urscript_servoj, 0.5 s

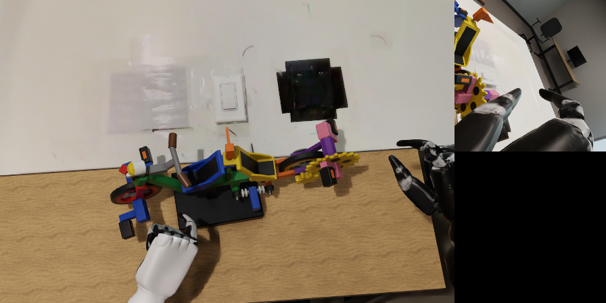R joints -11 -49 -2 -33 -13 14 -10, 408 -270 326, 72 68 -15, 49 -34 80, 20, tips 15 89 168, 14 127 188, 6 91 124, -8 97 116, -31 110 118. L joints -18 29 -45 -42 120 3 -31, 379 79 160, 87 0 -49, 35 -71 61, 29, tips -12 96 163, -12 148 170, -3 110 116, 11 112 111, 35 114 109. Camera 139 15 1118, 35 -4 -94, -12 -99 0
servoj([-0.1885, -0.8526, -0.0267, -0.5815, -0.2246, 0.2470, -0.1684]) # right
rq_move(203) # right
set_thumb([0.015, 0.089, 0.168]) # right
set_index([0.014, 0.127, 0.188]) # right
set_middle([0.006, 0.091, 0.124]) # right
set_ring([-0.008, 0.097, 0.116]) # right
set_little([-0.031, 0.110, 0.118]) # right
servoj([-0.3169, 0.5068, -0.7827, -0.7326, 2.0888, 0.0483, -0.5443]) # left
rq_move(176) # left
set_thumb([-0.012, 0.096, 0.163]) # left
set_index([-0.012, 0.148, 0.170]) # left
set_middle([-0.003, 0.110, 0.116]) # left
set_ring([0.011, 0.112, 0.111]) # left
set_little([0.035, 0.114, 0.109]) # left

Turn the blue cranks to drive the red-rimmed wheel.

rq_move(193) # right
set_thumb([0.015, 0.090, 0.168]) # right
servoj([-0.1243, 0.6891, -0.7508, -0.7330, 2.1150, 0.1447, -0.3420]) # left
rq_move(128) # left
set_thumb([-0.012, 0.092, 0.164]) # left
set_index([-0.012, 0.152, 0.170]) # left
